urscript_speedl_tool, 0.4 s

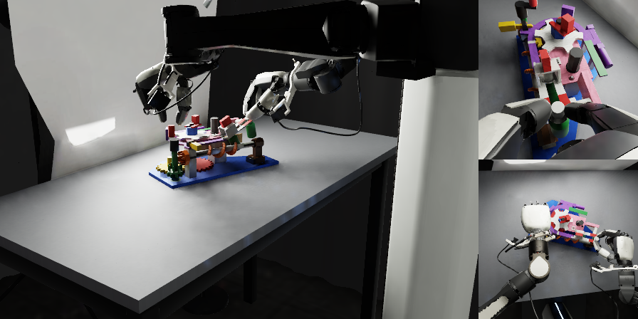R 25 348 1478, -70 67 -24, -36 -4 93, 12, tips -13 -91 78, -13 -52 82, -23 -74 14, -41 -74 7, -58 -73 -5. L -169 333 1347, 17 94 30, -87 0 50, 30, tips 11 -100 79, 13 -44 78, 18 -72 14, 35 -73 4, 53 -71 -3. Camera 492, 0 31 95, 100 0 0

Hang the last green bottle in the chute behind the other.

speedl(in_tool([0.003, -0.006, 0.020, 0.00, 0.00, 0.00]), a=5) # right
rq_move(255) # right
set_thumb([0.000, 0.000, 0.000]) # right
set_index([0.000, 0.000, 0.000]) # right
set_middle([0.000, 0.000, 0.000]) # right
set_ring([0.000, 0.000, 0.000]) # right
set_little([0.000, 0.000, 0.000]) # right
speedl(in_tool([0.000, 0.000, 0.000, 0.00, 0.00, 0.00]), a=5) # left
rq_move(156) # left
set_thumb([0.000, 0.000, 0.000]) # left
set_index([0.000, 0.000, 0.000]) # left
set_middle([0.000, 0.000, 0.000]) # left
set_ring([0.000, 0.000, 0.000]) # left
set_little([0.000, 0.000, 0.000]) # left
